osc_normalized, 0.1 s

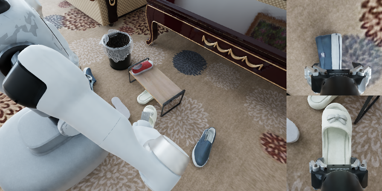R 298 -260 39, 30 17 -94, 58 -81 3, 80. L 205 360 46, 11 16 -98, -82 57 0, 100. Camera 11 -527 1003, 39 42 -82, 74 -68 1

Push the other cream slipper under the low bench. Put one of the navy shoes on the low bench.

[0.040, 0.032, -0.008, -0.012, 0.004, -0.100, 0.20, -0.026, 0.017, 0.024, 0.000, 0.000, 0.000, -0.99]
